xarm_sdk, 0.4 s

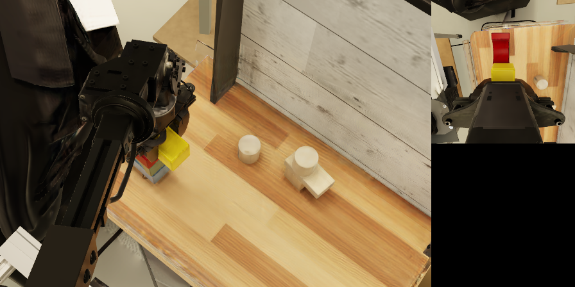R 244 140 138, 0 2 -100, 100 -8 0, 28. Camera 58 -83 770, 32 25 -91, 62 -78 0
arm.set_servo_cartesian([244.1, 140.1, 137.9, 179.8, -1.3, 85.7])
arm.set_gripper_position(471)

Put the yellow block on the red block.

arm.set_servo_cartesian([242.2, 173.1, 135.3, 180.8, 0.0, 86.6])
arm.set_gripper_position(291)
